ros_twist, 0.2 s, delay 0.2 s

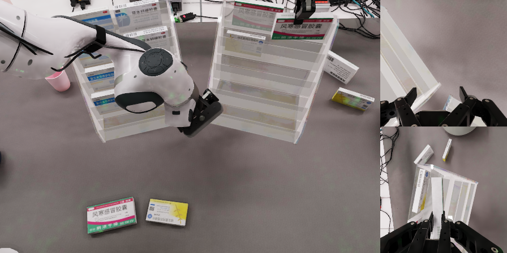R 552 -249 359, 12 -11 -99, -99 10 -13, 18. L 446 -10 65, 19 -28 -94, -54 77 -34, 88. Camera -23 2 799, 52 3 -86, 0 -100 -4

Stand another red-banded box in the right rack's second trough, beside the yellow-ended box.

right_twist: {linear: {x: 0.017, y: -0.014, z: -0.021}, angular: {x: 0.03, y: -0.13, z: -0.33}}
right_gripper: {position: 0.018}
left_twist: {linear: {x: 0.002, y: 0.002, z: 0.000}, angular: {x: 0.00, y: 0.00, z: 0.00}}
left_gripper: {position: 0.088}
